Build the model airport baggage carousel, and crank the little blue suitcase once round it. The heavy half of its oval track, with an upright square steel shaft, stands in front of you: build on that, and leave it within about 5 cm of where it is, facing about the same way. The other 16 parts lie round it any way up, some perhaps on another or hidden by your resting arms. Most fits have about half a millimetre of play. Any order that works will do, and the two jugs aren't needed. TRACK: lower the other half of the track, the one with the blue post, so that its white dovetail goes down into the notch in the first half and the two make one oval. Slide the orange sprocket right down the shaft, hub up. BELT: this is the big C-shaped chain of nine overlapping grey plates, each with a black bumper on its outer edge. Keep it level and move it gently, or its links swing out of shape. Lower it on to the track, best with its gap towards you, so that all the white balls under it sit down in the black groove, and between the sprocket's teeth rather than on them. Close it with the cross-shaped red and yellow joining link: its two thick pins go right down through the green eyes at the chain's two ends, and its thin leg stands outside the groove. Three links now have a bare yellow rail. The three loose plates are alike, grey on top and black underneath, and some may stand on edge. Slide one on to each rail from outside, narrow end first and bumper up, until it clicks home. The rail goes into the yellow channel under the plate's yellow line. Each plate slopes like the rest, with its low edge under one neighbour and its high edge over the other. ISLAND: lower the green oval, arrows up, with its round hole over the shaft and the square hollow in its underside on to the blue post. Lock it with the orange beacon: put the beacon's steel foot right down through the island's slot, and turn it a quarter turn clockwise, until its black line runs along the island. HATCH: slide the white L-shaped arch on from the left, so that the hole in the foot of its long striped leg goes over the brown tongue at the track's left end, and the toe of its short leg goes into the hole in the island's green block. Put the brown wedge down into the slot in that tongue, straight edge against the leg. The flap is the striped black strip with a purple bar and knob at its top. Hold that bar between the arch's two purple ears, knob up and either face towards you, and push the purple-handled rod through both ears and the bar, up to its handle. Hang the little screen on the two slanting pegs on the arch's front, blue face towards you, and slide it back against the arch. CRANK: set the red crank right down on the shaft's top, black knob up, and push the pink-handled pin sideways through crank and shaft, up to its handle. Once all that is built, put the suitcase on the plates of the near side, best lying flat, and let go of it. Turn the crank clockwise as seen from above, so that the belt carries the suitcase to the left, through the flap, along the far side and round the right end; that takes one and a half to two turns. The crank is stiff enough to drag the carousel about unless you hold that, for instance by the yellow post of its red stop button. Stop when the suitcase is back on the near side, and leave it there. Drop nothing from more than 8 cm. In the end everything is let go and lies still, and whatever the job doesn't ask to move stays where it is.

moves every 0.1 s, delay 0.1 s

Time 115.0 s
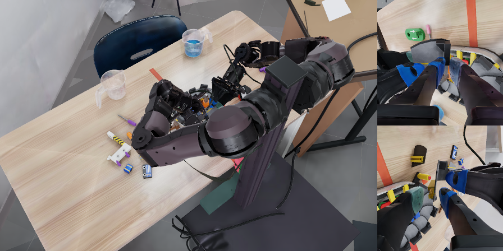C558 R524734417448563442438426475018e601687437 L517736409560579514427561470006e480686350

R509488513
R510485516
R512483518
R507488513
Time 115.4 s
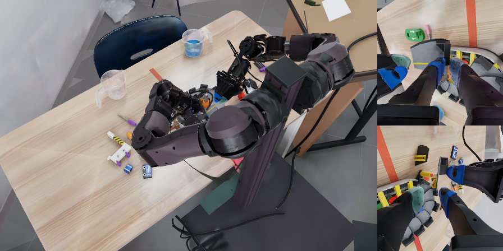C558 R529730421449563442437426475018e604685437 L517736409560579513427561470006e480686350

R501494507
R499497502
R499497502
R499497502
R499497501
R499498501
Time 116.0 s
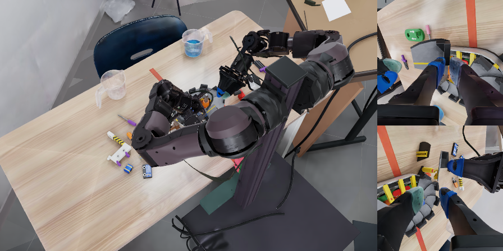C558 R529729423448563443438426475018e606683438 L517736409560579513427561470006e480686350

hold
hold
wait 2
R503500503498505500540 L499499505503497497495
R506500505496510499540 L498498509505494494495
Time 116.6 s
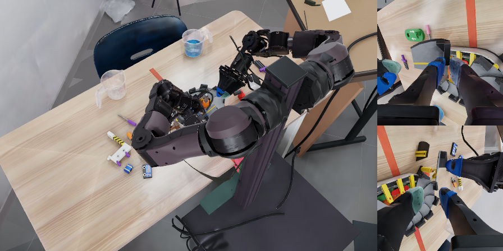C558 R529727423446562443438425477033e607683437 L517736410561578514428562470006e480687350

R511503508494515497540 L498498511507491492495
R514504508492517496540 L497499512508489491495
R516505508492518496528 L499500510508487490495
R516506508492518496512 L500501509507486489495
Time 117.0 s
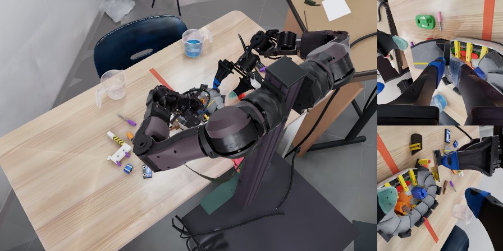C558 R532727427434558451434425499091e613681435 L517736415567567532440574469006e482689346

R516506508492518496500 L501502507506486489495
R516506508492518496500 L501503506505486489495
R517506507492518496500 L501503505504486490495
R517506507492518496500 L501503505503485490495
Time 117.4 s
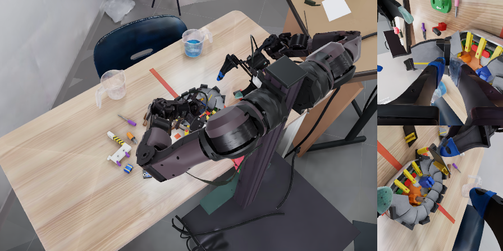C558 R537727432424555466436429529092e621678432 L517737418567553552461585464006e485693341

R516505507493518496500 L502503505502484490495
R516505507493518496500 L503503505501484490495
R516505507492517496500 L505502504500485490495
R516505507492517496500 L505502504500485490495
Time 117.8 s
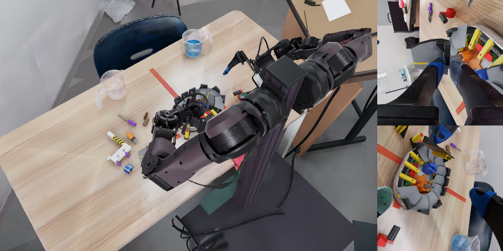C558 R541728435419554479443434549092e626673430 L518738420561545565478589459006e488695337

R515504507492518497500 L505503503498484491495
R515505507492517496500 L506504502497484491495
R515505507492517496500 L508502503497485491495
R514504507493518497500 L507503503495485491495
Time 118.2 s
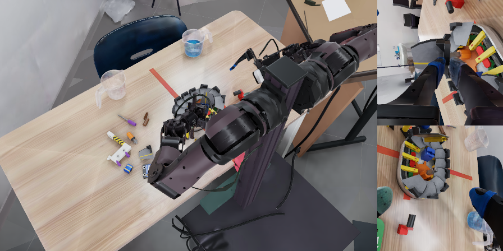C558 R545728439417555495457442569092e629668429 L520740421549542576498588452006e492698333

R515504506493517496500 L507503502495486492495
R516505506492517496500 L508503502494486492495
R516505506492517496500 L508503501493486492495
R516506505492517496500 L508502501493487493495
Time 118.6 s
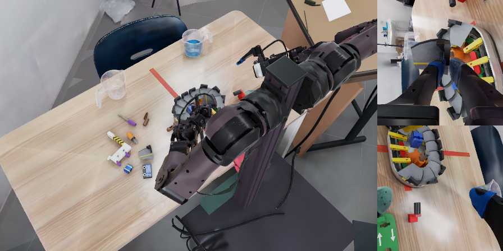C558 R550728443419557511476451584092e630664428 L522742421537546581517582446006e496701331

R515505505492517497500 L508503501491487494495
R515505505491517496500 L509504501490487494495e520512498
R515505506491517496500 L510503501490488493495e521512500
R514504506492517497500 L510503501489488493495
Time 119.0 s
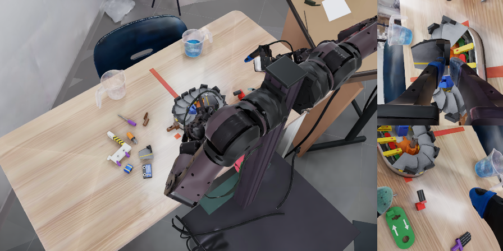C558 R554728447425561524498461592092e631660428 L525744421526556579533571438006e502705330

R514504506492518497500 L510503500488489495495
R514504505492517496500 L510502500488489495495
R514504506492517496500 L510503500488490495495
R514503507493517497500 L511504500487490495495e511507514
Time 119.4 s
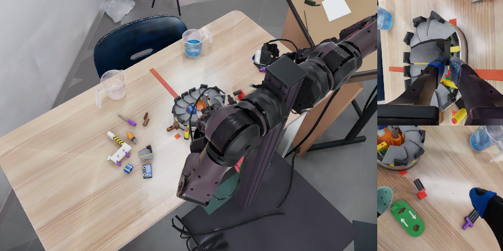C558 R559729450435567536522471593092e631658428 L529747420519570569546556431006e509709333

R513502507493517498500 L511504499486491496495e507506517
R512502507492518498500 L512504499486494497495
R512501509493518497500 L511503500486495497495
R511500510494517498500 L512504500485494497495
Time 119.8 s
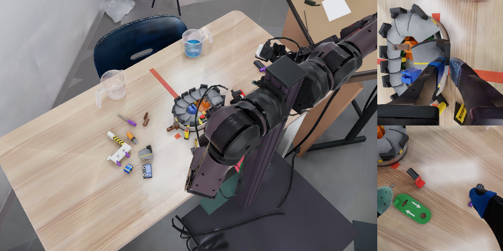C558 R565730453449574543545481587092e631657428 L533749419516583553555538425006e514711339

R510499510494517499500 L510505499484494498495e506503525
R510499509493518498500 L513505498484496497495e500501526
R509499509493517498500 L511506497484499499495
R509498510494517499500 L512506496484499499495
